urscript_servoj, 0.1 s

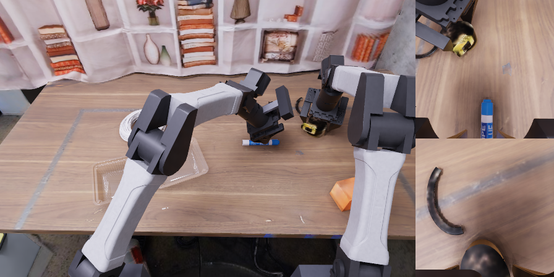R joints -8 131 105 -38 7 14, 502 -333 19, 41 -19 -89, -40 -91 1, 74. L joints -38 139 117 -32 24 47, 440 -144 38, 17 -65 -74, -98 -2 -21, 40. Camera -132 16 638, 68 2 -73, 1 -100 -2
servoj([-0.1425, 2.2938, 1.8380, -0.6639, 0.1266, 0.2443]) # right
rq_move(0) # right
servoj([-0.6617, 2.4305, 2.0488, -0.5547, 0.4214, 0.8224]) # left
rq_move(116) # left

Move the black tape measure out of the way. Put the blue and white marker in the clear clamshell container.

servoj([-0.1416, 2.3060, 1.8467, -0.6619, 0.1274, 0.2439]) # right
servoj([-0.6597, 2.4643, 2.0552, -0.5670, 0.4341, 0.8271]) # left
rq_move(117) # left
